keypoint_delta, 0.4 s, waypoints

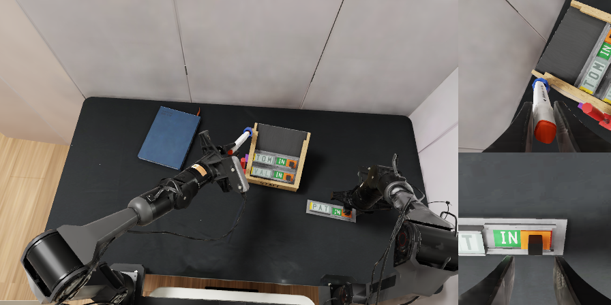R 379 955 247, -2 100 -9, 98 0 -20, 31. L 15 770 358, 57 46 68, 38 59 -71, 17. Camera 1012, 1 91 41, 100 -1 0

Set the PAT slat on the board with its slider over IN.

R502534499508501500490501503 L500512505493492513505511489
